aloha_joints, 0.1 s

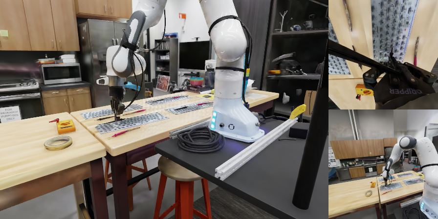R joints 29 22 5 -137 2 162 -52, 419 284 38, 1 5 -100, -99 12 -1, 10. Camera -413 720 358, 71 -64 -29, -67 -74 -1
[0.499, 0.387, 0.082, -2.386, 0.031, 2.823, -0.910, 0.12]

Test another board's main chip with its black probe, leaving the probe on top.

[0.523, 0.402, 0.052, -2.361, 0.010, 2.794, -0.866, 0.00]
